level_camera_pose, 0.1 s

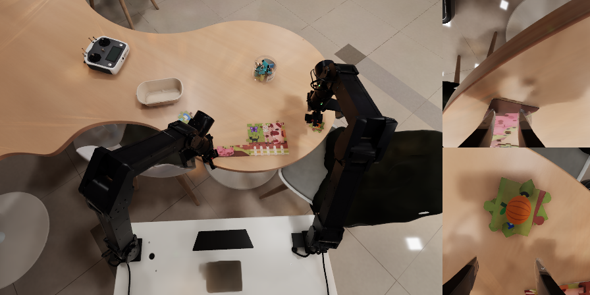R 334 760 453, 1 100 0, -23 0 -97, 54. L -40 789 315, 32 94 12, -36 0 93, 23. Camera 805, -1 92 39, 100 1 0
R583690363501600500477500403054 L490697329532594512464500593023

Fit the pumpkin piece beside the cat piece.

R592692361500600500471500404054 L490697329532594512463500593022
